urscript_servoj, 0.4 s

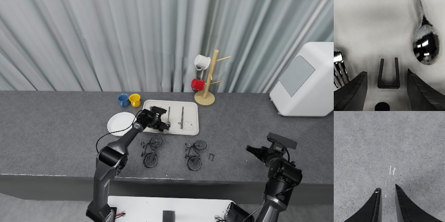R joints -32 48 -58 7 59 -5, 213 -407 196, 65 -33 -69, -46 -89 0, 14. L joints -28 120 -104 1 54 -8, 452 69 20, 33 -13 -93, -35 -94 0, 50. Camera -82 6 804, 65 1 -76, 1 -100 0
servoj([-0.5656, 0.8345, -1.0204, 0.1292, 1.0349, -0.0916]) # right
rq_move(220) # right
servoj([-0.4927, 2.0872, -1.8092, 0.0189, 0.9360, -0.1412]) # left
rq_move(128) # left

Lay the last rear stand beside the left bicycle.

rq_move(219) # right
servoj([-0.5014, 2.0914, -1.7872, 0.0347, 0.9124, -0.1551]) # left
rq_move(142) # left
